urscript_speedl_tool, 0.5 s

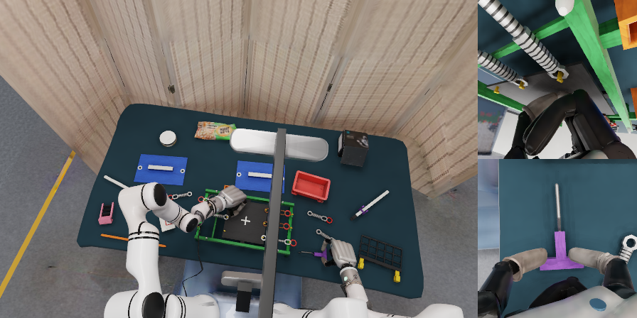R 347 1162 198, -35 94 5, 17 1 99, 23, tips 14 95 117, 4 120 150, -8 77 94, -25 82 78, -43 75 77. L 19 1146 359, 37 79 -48, 66 14 74, 0, tips 14 98 105, 43 104 136, 34 76 79, 51 74 70, 61 80 51. Camera 1205, 2 89 46, 100 -2 0

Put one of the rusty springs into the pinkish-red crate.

speedl(in_tool([0.102, 0.077, -0.023, -0.05, 0.00, -0.07]), a=5) # right
rq_move(183) # right
set_thumb([0.000, 0.000, 0.000]) # right
set_index([0.000, 0.000, 0.000]) # right
set_middle([0.000, 0.000, 0.000]) # right
set_ring([0.000, 0.000, 0.000]) # right
set_little([0.000, 0.000, 0.000]) # right
speedl(in_tool([0.000, 0.000, 0.000, 0.00, 0.00, 0.00]), a=5) # left
rq_move(255) # left
set_thumb([0.000, 0.000, 0.000]) # left
set_index([0.000, 0.000, 0.000]) # left
set_middle([0.000, 0.000, 0.000]) # left
set_ring([0.000, 0.000, 0.000]) # left
set_little([0.000, 0.000, 0.000]) # left
